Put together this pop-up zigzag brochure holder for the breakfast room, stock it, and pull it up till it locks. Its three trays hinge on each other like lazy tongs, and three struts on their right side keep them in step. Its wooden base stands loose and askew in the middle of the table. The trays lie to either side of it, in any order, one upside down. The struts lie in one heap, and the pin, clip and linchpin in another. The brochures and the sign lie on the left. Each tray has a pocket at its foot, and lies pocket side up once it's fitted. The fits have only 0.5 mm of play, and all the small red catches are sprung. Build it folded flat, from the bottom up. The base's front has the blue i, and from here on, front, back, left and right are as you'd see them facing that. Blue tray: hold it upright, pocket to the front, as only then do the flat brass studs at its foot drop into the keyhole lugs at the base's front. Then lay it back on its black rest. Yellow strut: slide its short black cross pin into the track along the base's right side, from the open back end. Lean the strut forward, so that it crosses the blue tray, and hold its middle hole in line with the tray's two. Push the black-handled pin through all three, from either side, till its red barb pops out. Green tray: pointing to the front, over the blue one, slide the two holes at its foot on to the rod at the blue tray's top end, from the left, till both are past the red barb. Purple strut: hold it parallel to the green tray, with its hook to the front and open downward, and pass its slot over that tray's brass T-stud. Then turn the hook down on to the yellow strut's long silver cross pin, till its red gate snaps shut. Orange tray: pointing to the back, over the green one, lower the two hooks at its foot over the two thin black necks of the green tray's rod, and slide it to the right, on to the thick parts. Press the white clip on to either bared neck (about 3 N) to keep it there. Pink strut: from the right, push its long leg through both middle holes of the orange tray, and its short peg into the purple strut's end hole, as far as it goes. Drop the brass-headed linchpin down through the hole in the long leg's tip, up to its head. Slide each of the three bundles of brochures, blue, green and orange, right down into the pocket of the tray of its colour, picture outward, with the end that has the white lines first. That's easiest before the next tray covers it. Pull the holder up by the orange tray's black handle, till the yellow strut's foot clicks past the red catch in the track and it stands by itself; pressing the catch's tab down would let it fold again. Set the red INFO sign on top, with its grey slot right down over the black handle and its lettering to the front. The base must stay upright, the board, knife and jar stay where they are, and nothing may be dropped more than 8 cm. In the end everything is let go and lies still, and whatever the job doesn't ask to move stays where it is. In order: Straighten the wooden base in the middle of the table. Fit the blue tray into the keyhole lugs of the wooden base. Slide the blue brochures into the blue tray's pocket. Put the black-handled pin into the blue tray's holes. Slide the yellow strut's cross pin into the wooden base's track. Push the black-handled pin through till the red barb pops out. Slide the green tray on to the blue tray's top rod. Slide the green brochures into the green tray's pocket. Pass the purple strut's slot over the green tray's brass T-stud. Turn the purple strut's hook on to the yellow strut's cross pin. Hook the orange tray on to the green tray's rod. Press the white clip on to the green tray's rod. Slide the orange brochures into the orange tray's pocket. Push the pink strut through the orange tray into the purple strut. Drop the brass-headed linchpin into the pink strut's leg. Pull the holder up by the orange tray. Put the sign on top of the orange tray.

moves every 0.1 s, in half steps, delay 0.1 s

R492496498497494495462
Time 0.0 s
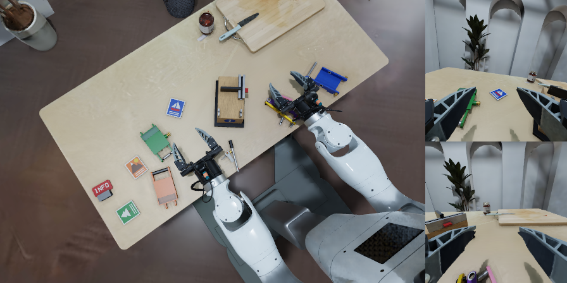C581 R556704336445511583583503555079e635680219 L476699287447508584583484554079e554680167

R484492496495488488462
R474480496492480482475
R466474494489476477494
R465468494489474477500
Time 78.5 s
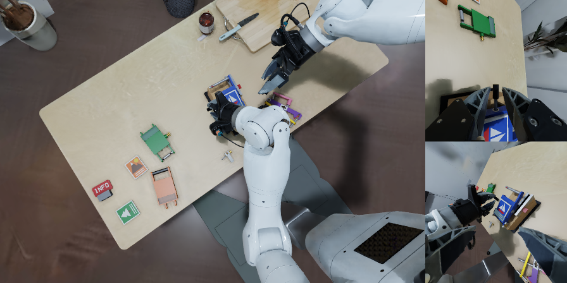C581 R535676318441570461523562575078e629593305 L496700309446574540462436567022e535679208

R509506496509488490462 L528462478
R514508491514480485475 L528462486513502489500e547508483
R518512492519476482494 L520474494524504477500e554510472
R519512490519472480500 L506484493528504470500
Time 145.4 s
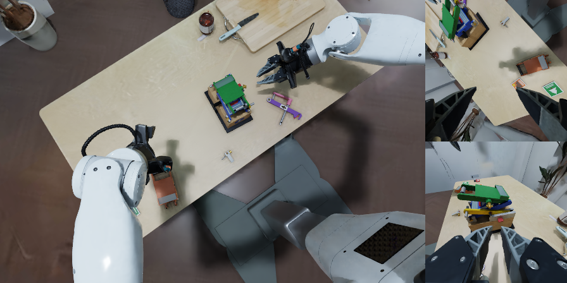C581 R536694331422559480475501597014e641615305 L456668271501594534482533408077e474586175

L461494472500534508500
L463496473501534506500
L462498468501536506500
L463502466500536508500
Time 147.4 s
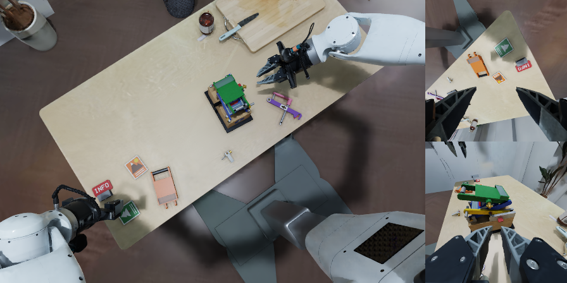C581 R536694331422559480475501597014e641615305 L426682237518595526402515511077e473587179

L489540469505538503500
L489540471505538503500
L491540469505536503500
L489540469505536503500
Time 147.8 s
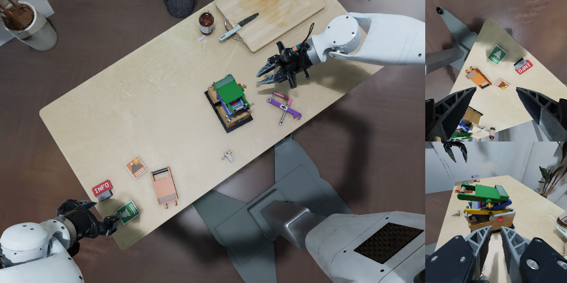C581 R536694331422559480475501597014e641615305 L424689231521595524408511538077e471592182

L491540469505536503500
L491540471505536503500
L491540469505536503500
L491542469505536503500
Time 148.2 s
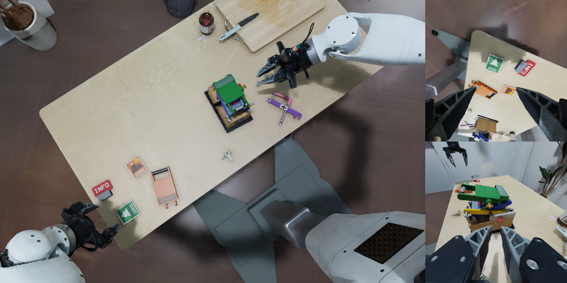C581 R536694331422559480475501597014e641615305 L422697225525594522422506562077e470599184

L492538473505534503500
L496526483504522501500
L497522487504516501500
L498520491504518501500
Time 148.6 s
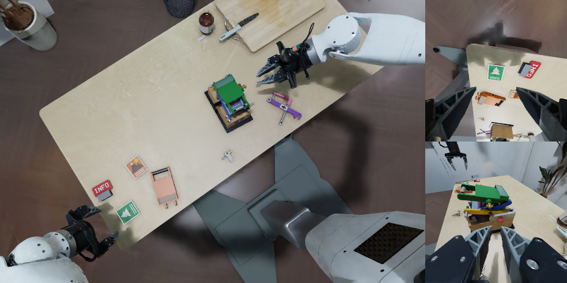C581 R536694331422559480475501597014e641615305 L420702221527594521435502576077e469605186

L498520491504516501500
L499514496502510500500
L502512499
L503512503
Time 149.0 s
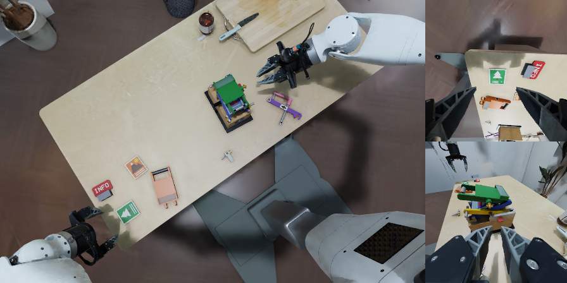C581 R536694331422559480475501597014e641615305 L420705219528594520440501580077e469608188

L505514503502504500500
L505514503
L505512503500504498500
L506508501
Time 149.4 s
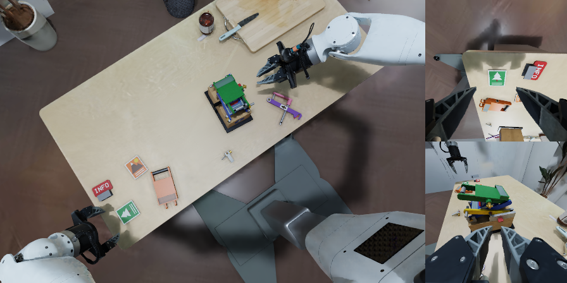C581 R536694331422559480475501597014e641615305 L421708220528594520442500581077e469610188

hold
hold
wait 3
L506516510
L511534515500500502500
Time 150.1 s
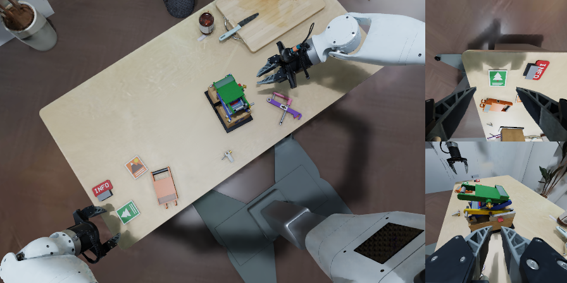C581 R536694331422559480475501597014e641615305 L421710220529594520442500582077e469611190

L515546516
L516546510
L515542508
L508532508500502502500
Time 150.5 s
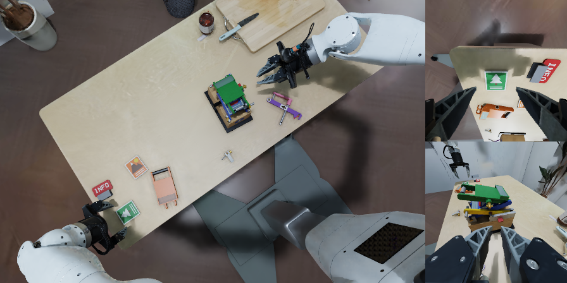C581 R536694331422559480475501597014e641615305 L424718223528594519443500582077e469614192

L507524506
L508520502
L506520499
L506518501
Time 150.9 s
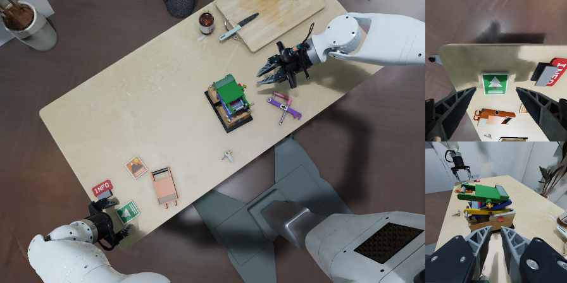C581 R536694331422559480475501597014e641615305 L425722224527594519443500582077e469617194

L503512503
L501510502
L501512502
L503512503
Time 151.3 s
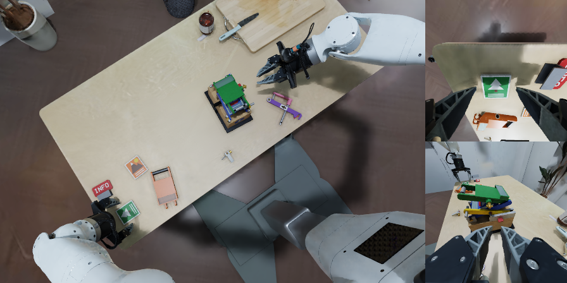C581 R536694331422559480475501597014e641615305 L426725225527594519443500582077e469618194

L501506502
Le500506492
hold
hold
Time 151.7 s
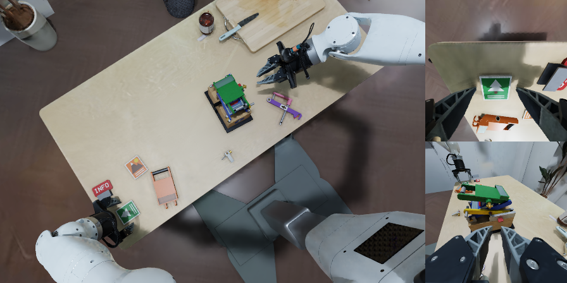C581 R536694331422559480475501597014e641615305 L426726225527594519444500583077e470619194

hold
hold
hold
hold
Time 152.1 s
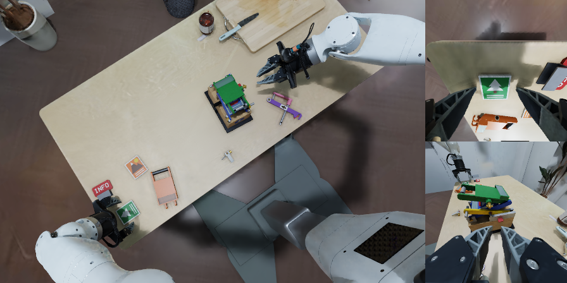C581 R536694331422559480475501597014e641615305 L426726225527594519443500582077e469620194

L500500498500500500460
L500500500500500500460
L501500502500500500460
L501500502500500500460
